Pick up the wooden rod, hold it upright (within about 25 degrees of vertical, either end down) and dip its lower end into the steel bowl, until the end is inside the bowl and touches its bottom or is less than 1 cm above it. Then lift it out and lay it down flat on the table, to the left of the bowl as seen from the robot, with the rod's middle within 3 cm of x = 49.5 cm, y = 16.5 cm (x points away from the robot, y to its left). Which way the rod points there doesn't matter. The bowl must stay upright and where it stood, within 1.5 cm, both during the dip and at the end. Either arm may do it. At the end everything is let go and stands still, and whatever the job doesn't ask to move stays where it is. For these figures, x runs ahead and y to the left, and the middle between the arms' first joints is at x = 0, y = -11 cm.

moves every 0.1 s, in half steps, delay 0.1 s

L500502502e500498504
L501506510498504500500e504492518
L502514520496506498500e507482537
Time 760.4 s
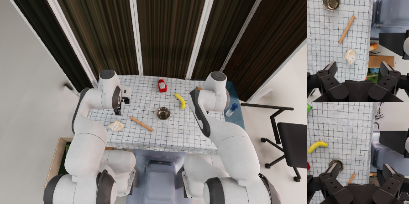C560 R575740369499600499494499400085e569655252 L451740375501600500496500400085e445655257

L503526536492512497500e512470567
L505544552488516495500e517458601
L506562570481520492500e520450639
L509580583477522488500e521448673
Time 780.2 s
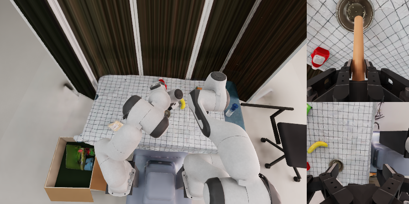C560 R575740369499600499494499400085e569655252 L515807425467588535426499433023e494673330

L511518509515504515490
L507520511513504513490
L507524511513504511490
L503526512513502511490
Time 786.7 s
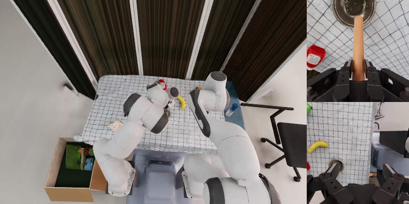C560 R575740369499600499494499400085e569655252 L507812431469590531427498431023e492677337

L450496476476496474490
L440500481475496472490
L432502482475494470490
L440502479478496474490
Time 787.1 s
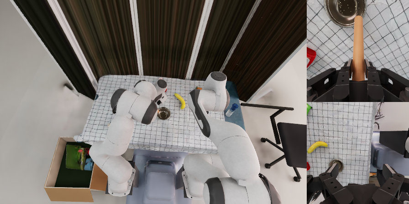C560 R575740369499600499494499400085e569655252 L497813431480597517430498428023e479673343

L430504480477496472490
L424508479477494472490
L433508474478496474490
L427516472478494474490
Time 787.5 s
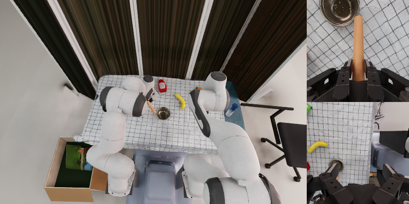C560 R575740369499600499494499400085e569655252 L486816431495600504432500426023e467673349

L427522472476494474490
L435528474476496476490
L434540476476496474490
L436552482475494472490
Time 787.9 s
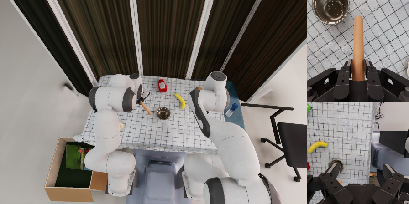C560 R575740369499600499494499400085e569655252 L474819428508599493435500424023e454673353

L443556487477494472490
L443564491477494472490
L445570493475494470490
L453566494477494472490
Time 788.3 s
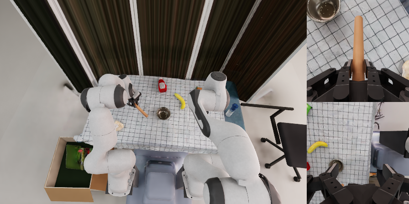C560 R575740369499600499494499400085e569655252 L463825425522596482438499422023e443678358

L457572494477494470490
L457578494477494468490
L469568495479496472490
L469574495481494472490
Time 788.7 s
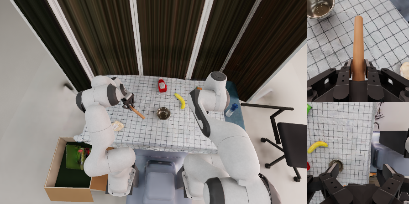C560 R575740369499600499494499400085e569655252 L454834423536589472441499420023e432688363

L471576495481494472490
L480562496484496477490
L482562498486496481490
L486556499491498485490
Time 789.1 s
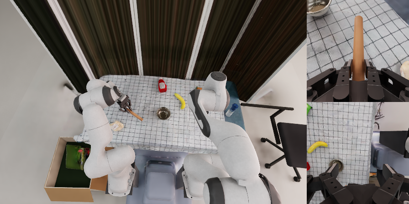C560 R575740369499600499494499400085e569655252 L448844421548581466443499418023e424700367

L490552499491498487490
L496538498493500491490
L498534498495500494490
L500530500
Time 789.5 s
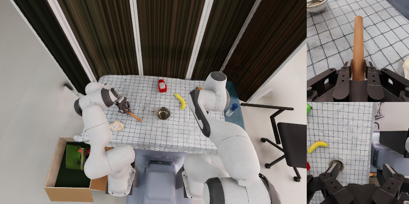C560 R575740369499600499494499400085e569655252 L446851420553577464444500417023e421708368

L500526498
L500524498
L500522496
L500524496
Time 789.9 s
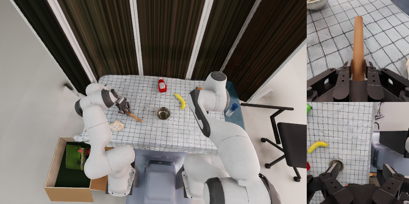C560 R575740369499600499494499400085e569655252 L446854420553577464444500417023e420712369

L498526496
L498526496
L498522496
L498518496
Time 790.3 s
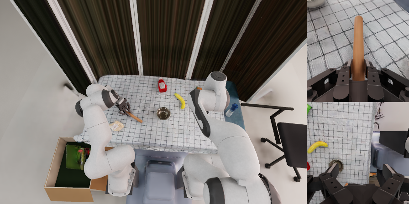C560 R575740369499600499494499400085e569655252 L446856420554576464444500417023e420714369

L498512498
L496510498
L496508498
L498508496
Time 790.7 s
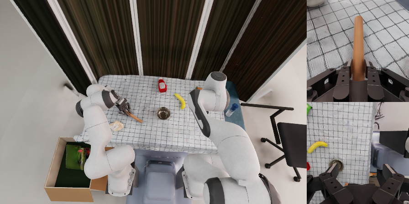C560 R575740369499600499494499400085e569655252 L446857421554576464445500417023e420715369

L497508494
L497506494
L498504496
L496500496
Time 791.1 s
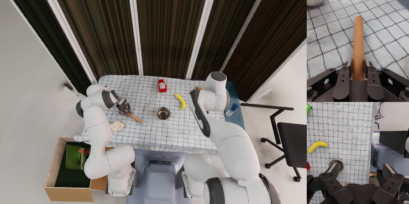C560 R575740369499600499494499400085e569655252 L446858420554576464445500417023e420715369

L496498498
L496498498
L496498498
hold
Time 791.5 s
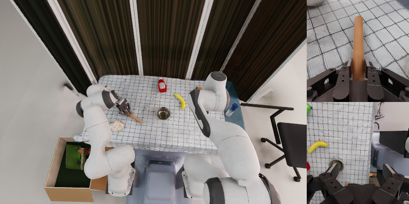C560 R575740369499600499494499400085e569655252 L446858420554576463444500417023e420716370

hold
hold
L500500498500500500524
L500500498500500500524
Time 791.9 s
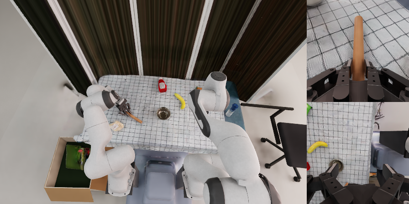C560 R575740369499600499494499400085e569655252 L446858420554576463444500417023e420716370

L500498498500500500524
L500500498500500500515
hold
hold
